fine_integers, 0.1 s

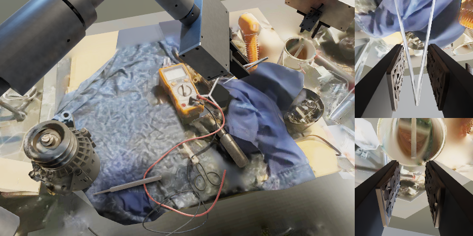R 624 -280 155, 19 -29 -94, 82 57 0, 23. L 509 -32 214, -21 -63 -75, 94 -34 2, 20. Camera 196 187 647, 47 -13 -87, -26 -97 0
62435,-27990,15492,13144,24964,-2412,2257,50921,-3168,21437,21351,14865,-7883,2027

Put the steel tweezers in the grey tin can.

62264,-27905,15251,13116,24965,-2374,2226,50830,-3306,21454,21261,15003,-7949,1796
